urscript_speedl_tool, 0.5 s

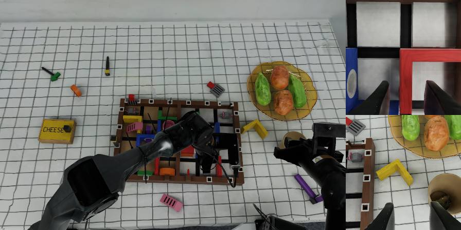R 312 626 218, 4 74 67, 100 0 -6, 28. L 127 781 228, 28 96 -1, -3 0 -100, 27. Camera 866, 2 91 42, 100 -2 0

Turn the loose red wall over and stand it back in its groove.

speedl(in_tool([0.000, 0.000, 0.000, 0.00, 0.00, 0.00]), a=5) # right
rq_move(185) # right
speedl(in_tool([-0.002, -0.001, 0.062, 0.00, 0.00, 0.00]), a=5) # left
rq_move(189) # left
